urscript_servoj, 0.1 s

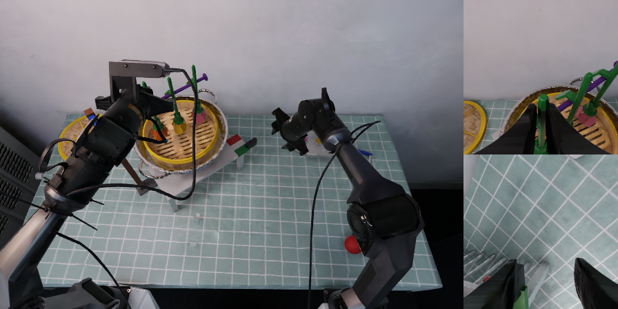R joints 16 108 -93 7 60 67, 430 -156 165, 28 20 -94, -76 -55 -35, 43. L joints -31 80 -90 36 54 -39, 387 173 410, 87 4 -49, 0 -100 -7, 7. Camera -17 -15 849, 50 1 -87, 1 -100 0
servoj([0.2814, 1.8813, -1.6157, 0.1200, 1.0415, 1.1640]) # right
rq_move(147) # right
servoj([-0.5494, 1.3964, -1.5688, 0.6289, 0.9484, -0.6745]) # left
rq_move(237) # left

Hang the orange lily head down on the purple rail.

rq_move(144) # right
servoj([-0.5374, 1.3796, -1.4976, 0.6606, 0.8982, -0.7101]) # left
rq_move(255) # left
